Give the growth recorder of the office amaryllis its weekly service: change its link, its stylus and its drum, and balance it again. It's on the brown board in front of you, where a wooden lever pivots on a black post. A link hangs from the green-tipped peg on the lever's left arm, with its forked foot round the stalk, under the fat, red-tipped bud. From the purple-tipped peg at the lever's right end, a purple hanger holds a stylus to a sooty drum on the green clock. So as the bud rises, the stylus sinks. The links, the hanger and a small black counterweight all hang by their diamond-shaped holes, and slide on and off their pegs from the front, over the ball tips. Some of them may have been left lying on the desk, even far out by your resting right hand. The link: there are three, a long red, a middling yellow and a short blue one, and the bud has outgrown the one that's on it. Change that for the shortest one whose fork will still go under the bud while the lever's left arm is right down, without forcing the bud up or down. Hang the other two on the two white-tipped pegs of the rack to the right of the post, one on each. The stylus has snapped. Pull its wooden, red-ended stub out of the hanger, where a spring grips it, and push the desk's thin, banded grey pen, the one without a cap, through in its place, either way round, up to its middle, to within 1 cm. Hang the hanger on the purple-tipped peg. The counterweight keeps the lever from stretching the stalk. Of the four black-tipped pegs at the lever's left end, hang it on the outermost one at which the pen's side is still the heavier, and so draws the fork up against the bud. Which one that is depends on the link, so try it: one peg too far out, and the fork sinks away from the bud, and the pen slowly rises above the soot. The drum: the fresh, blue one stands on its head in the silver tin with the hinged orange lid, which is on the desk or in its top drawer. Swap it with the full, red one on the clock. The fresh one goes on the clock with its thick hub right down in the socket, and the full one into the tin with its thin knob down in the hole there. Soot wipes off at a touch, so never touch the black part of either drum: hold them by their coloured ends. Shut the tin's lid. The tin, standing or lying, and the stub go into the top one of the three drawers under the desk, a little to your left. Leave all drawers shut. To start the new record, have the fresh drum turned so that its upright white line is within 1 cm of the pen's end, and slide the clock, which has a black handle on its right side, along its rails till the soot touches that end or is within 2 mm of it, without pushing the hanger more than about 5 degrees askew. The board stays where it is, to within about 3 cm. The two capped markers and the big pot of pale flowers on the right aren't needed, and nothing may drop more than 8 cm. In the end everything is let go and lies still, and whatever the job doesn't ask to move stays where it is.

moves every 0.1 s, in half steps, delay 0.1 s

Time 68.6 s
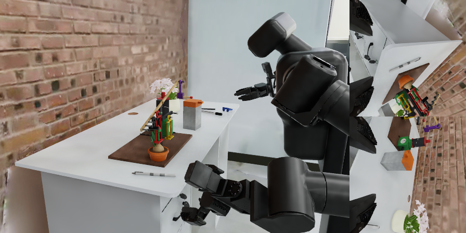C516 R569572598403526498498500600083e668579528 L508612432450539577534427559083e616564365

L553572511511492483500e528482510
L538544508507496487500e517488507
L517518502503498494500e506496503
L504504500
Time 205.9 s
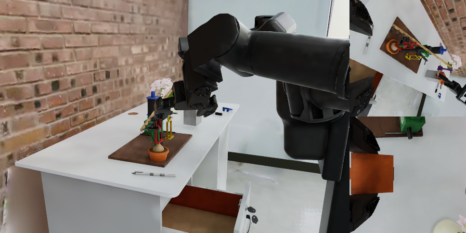C516 R517580582465592519548500588066e615495591 L501555443487561578599500517083e575515342

R498496501
R498498501
hold
R510496475496494500490e508508503
R536490412488480499490e527522509
R569478345483462498490e544540516
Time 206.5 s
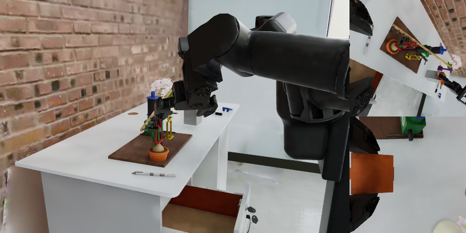C516 R520579575464592514543503590066e618497592 L501555443487561578599500517083e575515342

R590468321486450498490e549552515
R589468346491452505490e543552514
R564478402496466505490e529536508
R529490460499484503490e511516503
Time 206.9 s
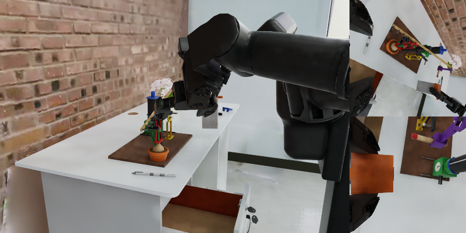C516 R537574545463593496514510598066e625505594 L501555443487561578599500517083e575515342

R503496494
hold
hold
hold
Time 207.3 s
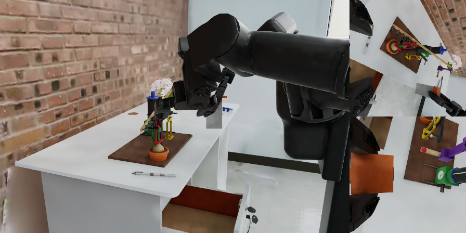C516 R538573544462592495513510599066e625504594 L501555443487561578599500517083e575515342

hold
R502502486502496499490e491482496
R506506450506486499490e469446487
R514516401510472497490e434414473
R535534358510458493490e398404460
R560550338505450488490e379416450
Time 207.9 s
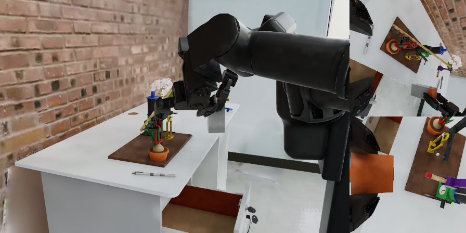C516 R540576526464593494495505600066e615493589 L501555443487561578599500517083e575515342

R577554352500452487490e387442451
R564538402497466490490e422472466
R531516459497486495490e466492486
R504504491
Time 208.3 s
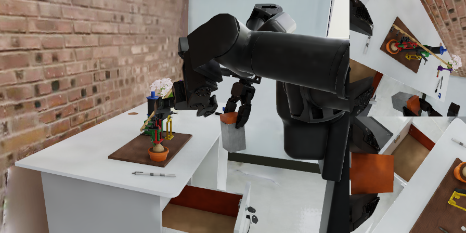C516 R552584505473595485472507596066e599483582 L501555443487561578599500517083e575515342

hold
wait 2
R493506499e489500497
R483524498503504501490e466506495
R474548493503510501490e437518492
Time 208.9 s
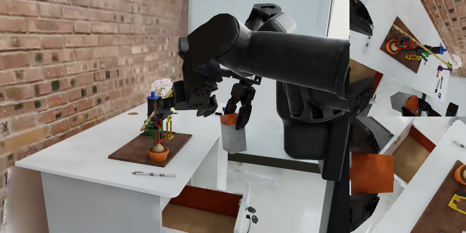C516 R549586505472595487473506596066e594484581 L501555443487561578599500517083e575515342

R476564483501512502490e418532489
R485574476500510500490e407546485
R500576464496508497490e406558483
R507568461495508498490e417562482
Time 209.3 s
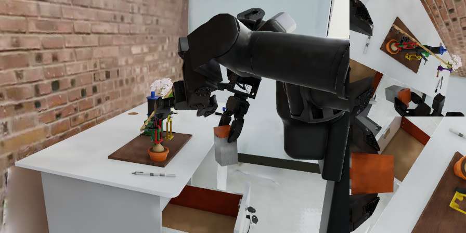C516 R543599500468594489480505598066e579491579 L501555443487561578599500517083e575515342

R513554464494508497490e435556484
R516534474495504496490e460540489
R510514488e484518495
R505504497
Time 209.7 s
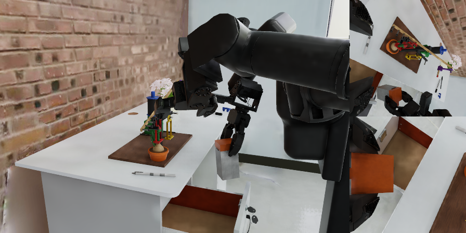C516 R545606495469594487484508598066e568499576 L501555443487561578599500517083e575515342

hold
hold
hold
R499504494500496500490e496506500
R492514480498488501490e483524498
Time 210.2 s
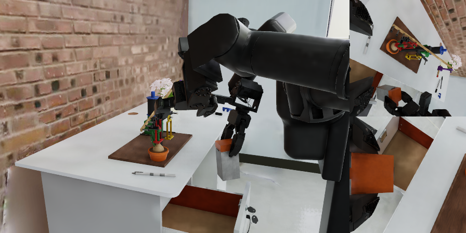C516 R545607495469594487483508598066e567502576 L501555443487561578599500517083e575515342

R480530461496476505490e469548493
R472548447494468505490e460570489
R471566440496462505490e456590484
R472578442498460505490e459606481
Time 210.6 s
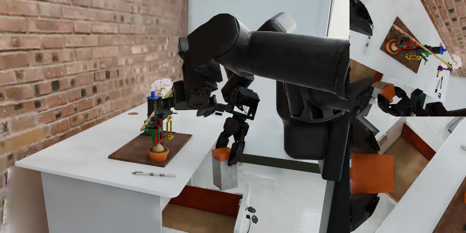C516 R540616485469592477460510591066e561514574 L501555443487561578599500517083e575515342

R475588448501462506490e466614477
R479594455504464507490e476616474
R482594464505470506490e486610473
R487586475506478503490e495596473
